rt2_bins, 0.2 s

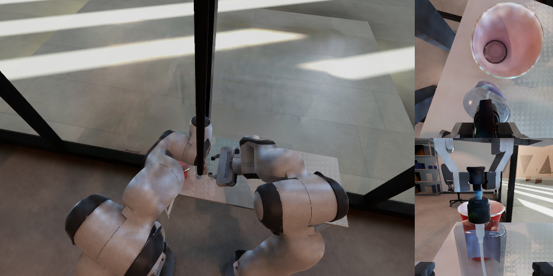R 387 -17 125, 5 94 -34, 100 -6 -1, 77. L 384 42 187, 0 1 -100, 97 25 0, 17. Camera -121 -13 1094, 57 3 -82, 9 -100 3

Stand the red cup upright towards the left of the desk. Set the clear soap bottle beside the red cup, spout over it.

0 128 128 128 128 128 128 1 128 132 128 128 128 128 215
